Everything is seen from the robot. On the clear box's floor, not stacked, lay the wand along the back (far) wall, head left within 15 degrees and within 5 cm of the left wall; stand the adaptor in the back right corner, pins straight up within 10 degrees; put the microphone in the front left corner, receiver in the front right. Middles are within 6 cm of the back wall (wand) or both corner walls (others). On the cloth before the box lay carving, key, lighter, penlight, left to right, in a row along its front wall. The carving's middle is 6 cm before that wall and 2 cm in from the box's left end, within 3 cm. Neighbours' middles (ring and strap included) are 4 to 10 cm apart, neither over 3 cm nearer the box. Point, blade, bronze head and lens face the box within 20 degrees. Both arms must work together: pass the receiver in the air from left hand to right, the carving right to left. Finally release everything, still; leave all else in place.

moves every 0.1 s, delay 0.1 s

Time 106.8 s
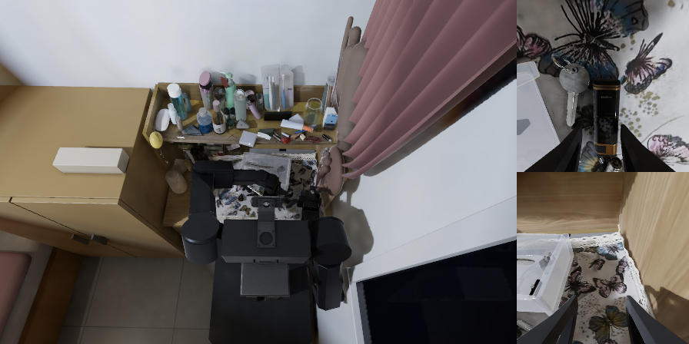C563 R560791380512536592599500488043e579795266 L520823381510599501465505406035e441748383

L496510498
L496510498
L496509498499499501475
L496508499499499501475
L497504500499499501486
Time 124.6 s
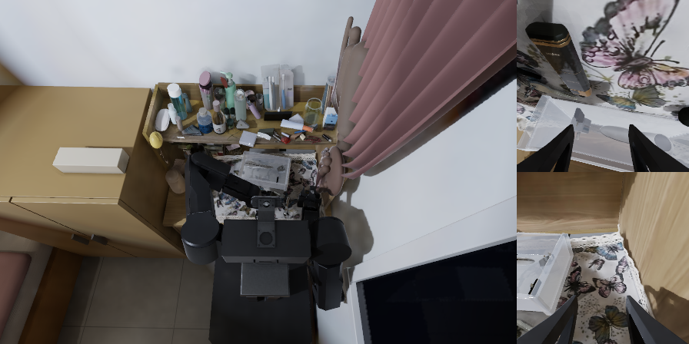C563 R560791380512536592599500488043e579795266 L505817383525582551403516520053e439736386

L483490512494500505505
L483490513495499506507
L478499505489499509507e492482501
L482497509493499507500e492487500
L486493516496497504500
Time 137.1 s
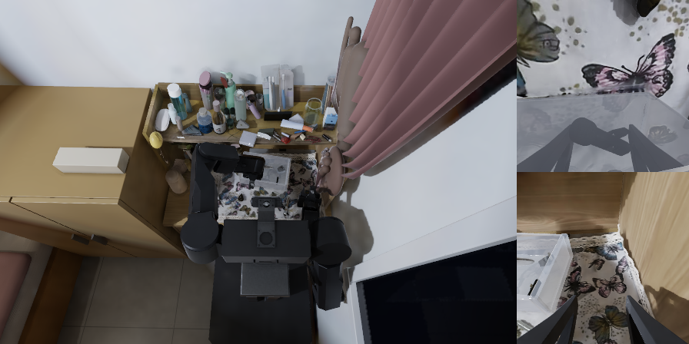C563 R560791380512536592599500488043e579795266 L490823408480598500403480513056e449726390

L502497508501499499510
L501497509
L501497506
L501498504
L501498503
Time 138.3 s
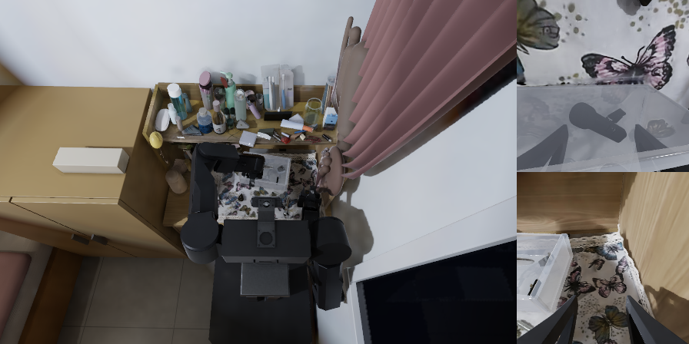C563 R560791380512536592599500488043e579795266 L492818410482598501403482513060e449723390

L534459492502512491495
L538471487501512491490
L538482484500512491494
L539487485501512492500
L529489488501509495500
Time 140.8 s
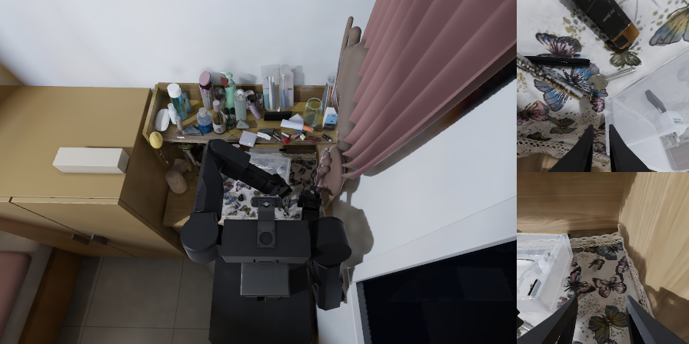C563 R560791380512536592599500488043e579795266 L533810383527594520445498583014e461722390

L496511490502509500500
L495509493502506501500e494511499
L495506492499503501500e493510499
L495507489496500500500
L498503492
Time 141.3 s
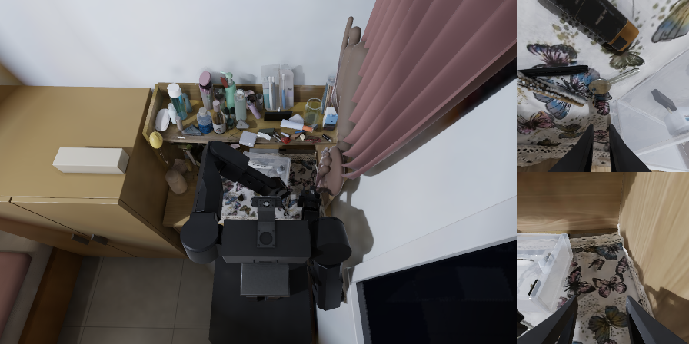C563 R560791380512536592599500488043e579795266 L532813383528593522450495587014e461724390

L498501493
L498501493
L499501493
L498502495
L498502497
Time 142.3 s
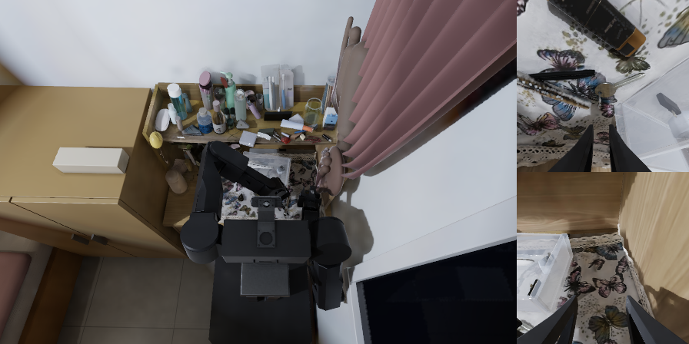C563 R560791380512536592599500488043e579795266 L532813381529594520451496587014e460725390

L501508502
L503515503499500499500
L501514505
L500513511e496517497
L501511513e495517497
L501514510500497500500
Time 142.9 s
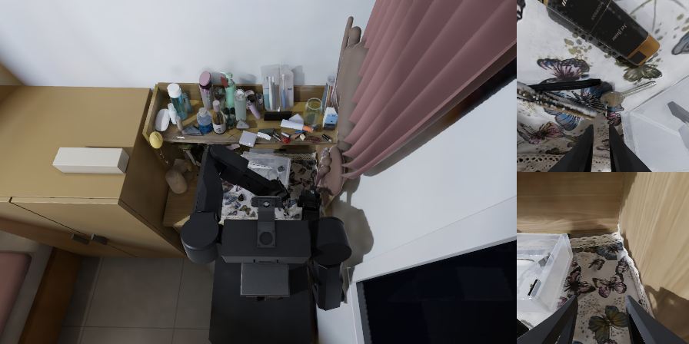C563 R560791380512536592599500488043e579795266 L533819379530594517453499588014e460730389

L501508511
L503504514502498500500
L504505511e497512497
L504507510e497515496
L502508507
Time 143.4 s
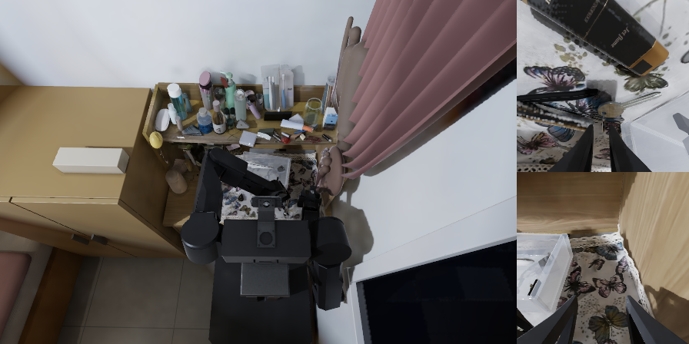C563 R560791380512536592599500488043e579795266 L535822380530594517453500588014e459735388

L500506511
L500502513502498501500
L500502512e496508498
L500502511e496508498
L500503507
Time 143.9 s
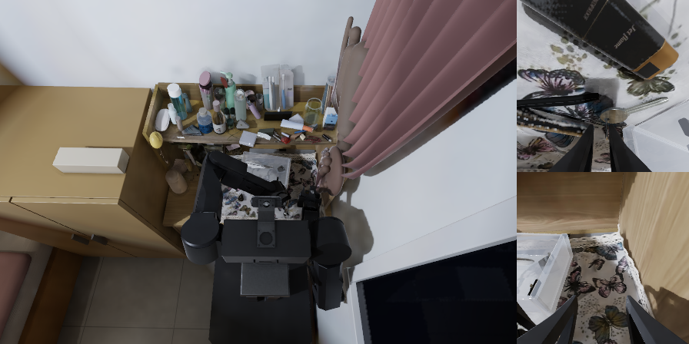C563 R560791380512536592599500488043e579795266 L535823381530594518452499588014e458738387

L499501508
L499500509
L500499508502499500485
L500499506502499500485
L500499504
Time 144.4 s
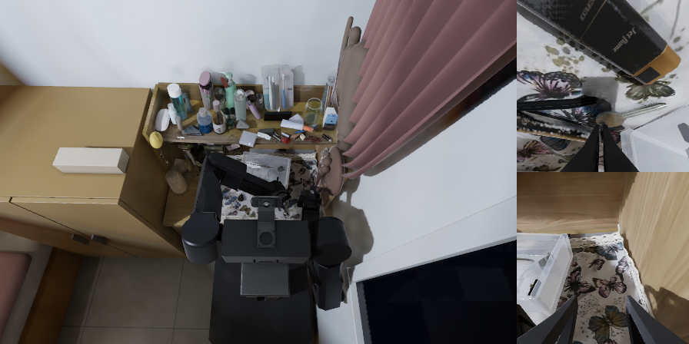C563 R560791380512536592599500488043e579795266 L534824382529594518451498587001e457739387

L501498503
L501499502
hold
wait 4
L500495500
L500491500
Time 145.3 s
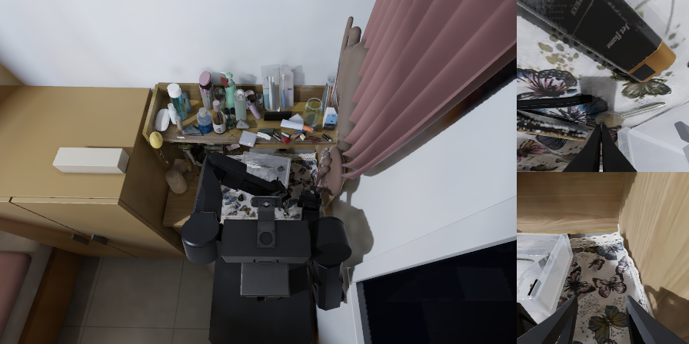C563 R560791380512536592599500488043e579795266 L534824383529594519450498587001e457738387

L501483498
L501474497
L489477494498511499499
L473487491496519499499e464480503
L457496495497518501499e453484500
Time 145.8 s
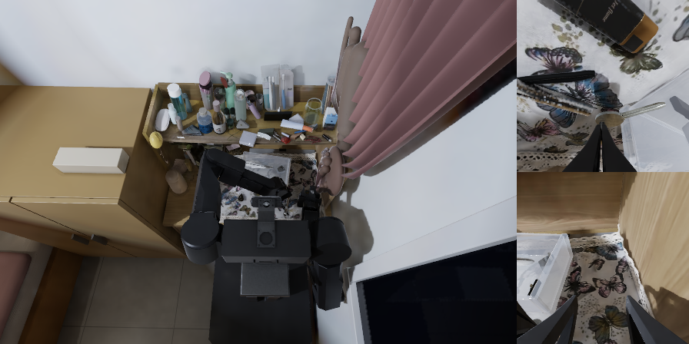C563 R560791380512536592599500488043e579795266 L532815382533593513462500593001e452733388

L454502492496517502499
L473500489498513501499
L474498490499513501499
L470499484497519500499e469494494
L462501484497520502499e464496492
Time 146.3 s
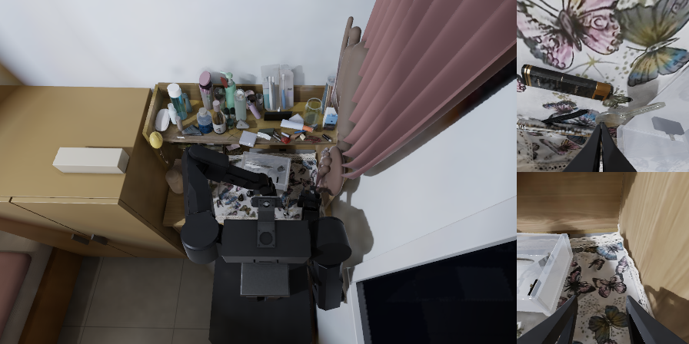C563 R560791380512536592599500488043e579795266 L517816379534594500492503600001e437727388

L461503487497517502499
L475501486498520501499
L479501488498520502499e489496497
L481500495499519503499e490499497
L484501499499516501499
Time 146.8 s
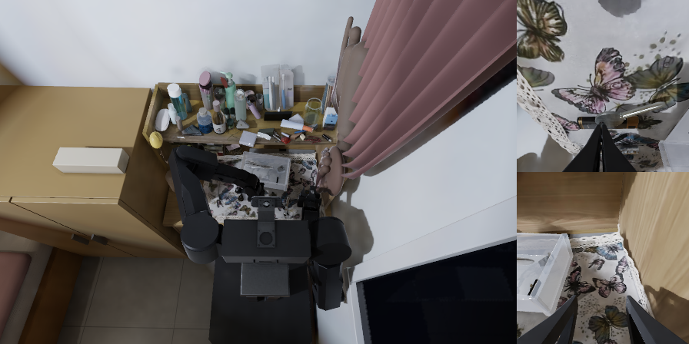C563 R560791380512536592599500488043e579795266 L503816373528595485528507596001e428725386

L488504497499518501499
L489504495498519502499
L490505500500517503499e505503501
L494505501500514502499e503508500
L499506499498510499499
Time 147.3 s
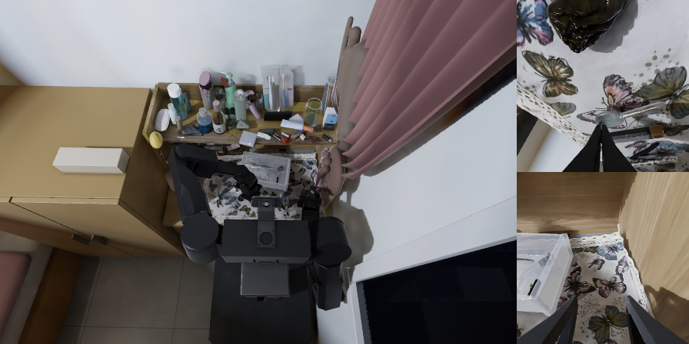C563 R560791380512536592599500488043e579795266 L497818372520595477556508582001e428724386

L498507496498506500499
L501507495498503500499
L500509494498503500499
L499511494498502501499e500515498
L499509493e499514497
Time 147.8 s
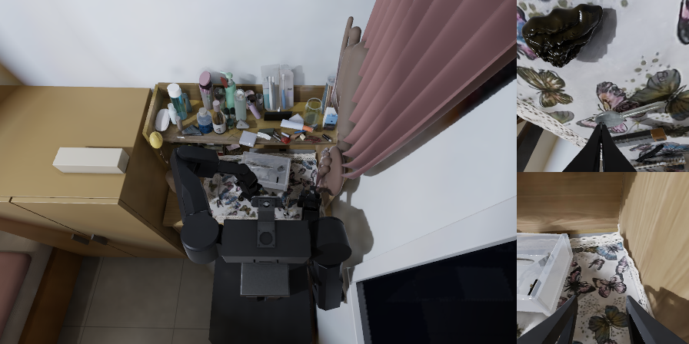C563 R560791380512536592599500488043e579795266 L496820372518595474562509578001e429726386

L502505494
L499502497
L500501498500501500515
L500501498500501500515
L500501497499501500512
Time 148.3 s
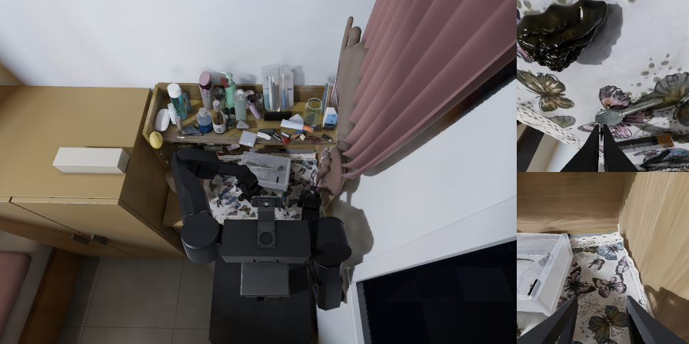C563 R560791380512536592599500488043e579795266 L497821371519595474562509578014e429728386

L499501497
hold
hold
hold
hold
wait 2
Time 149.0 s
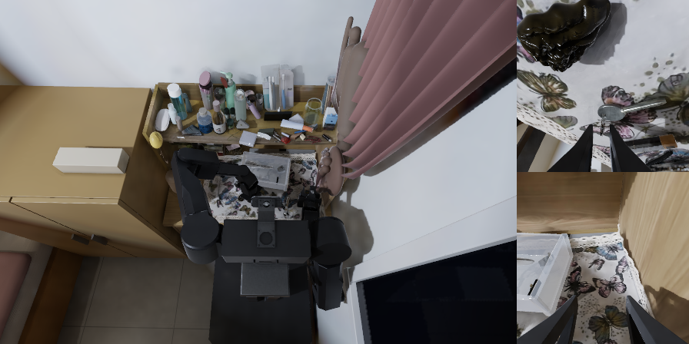C563 R560791380512536592599500488043e579795266 L496822370518595473563510577015e427728385

hold
L498489501501499500500
L497477502
L500465498506497495500
L501457500513496491500
L496454490507500493500
L494455485500503496500
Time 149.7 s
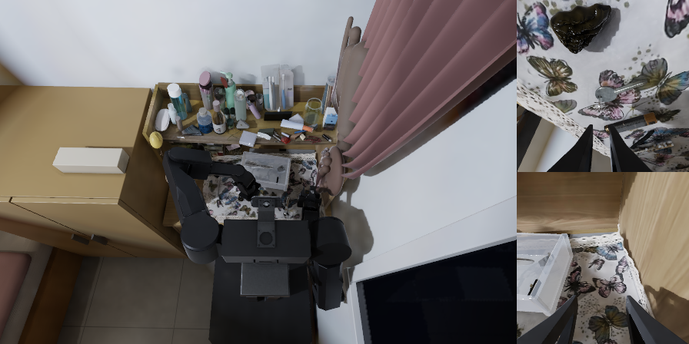C563 R560791380512536592599500488043e579795266 L494811370524595483557500582015e420723383

L497459492500503497500
L498464495502503497500
L497478495
L500487496e493496497
L501492497e497500498
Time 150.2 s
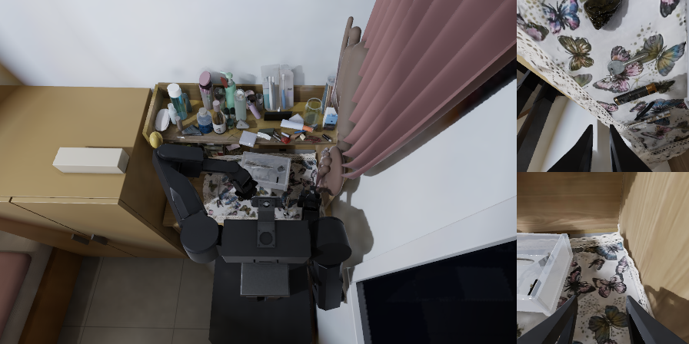C563 R560791380512536592599500488043e579795266 L493799369526595483560498580015e414716381

L502493497
L500496494
L500496494
L500497496
L500498499
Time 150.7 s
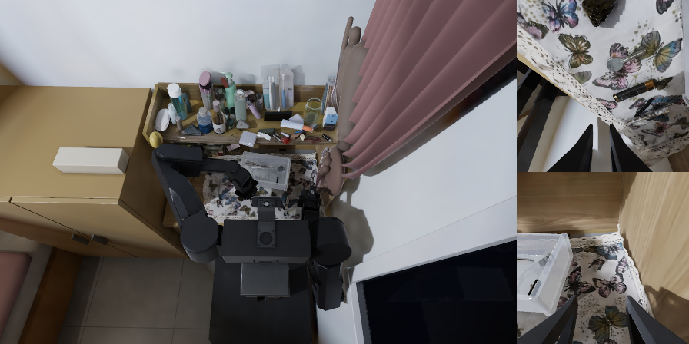C563 R560791380512536592599500488043e579795266 L493798368527595483560498580015e414715381

L501498500
hold
hold
hold
hold
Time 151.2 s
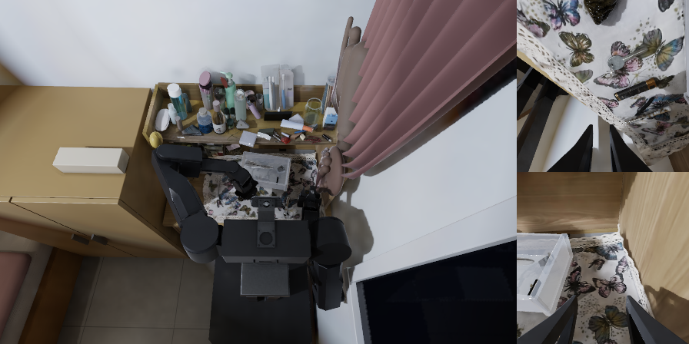C563 R560791380512536592599500488043e579795266 L493798368527595483560498580015e414715381

hold
hold
hold
hold
hold
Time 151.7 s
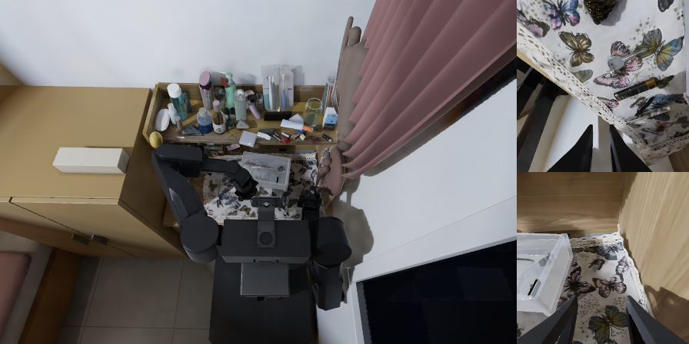C563 R560791380512536592599500488043e579795266 L493798368527595483560498580015e414715381

hold
hold
hold
hold
hold
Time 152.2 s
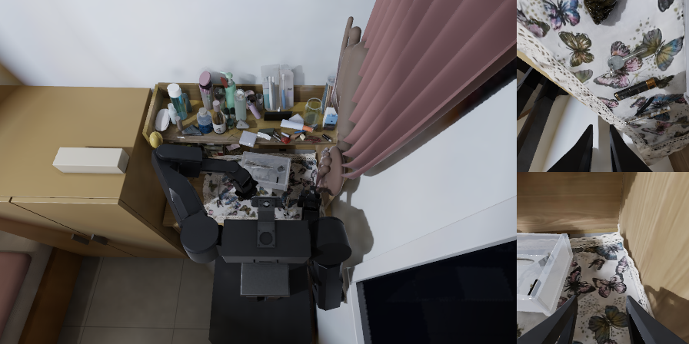C563 R560791380512536592599500488043e579795266 L493798368527595483560498580015e414715381

done
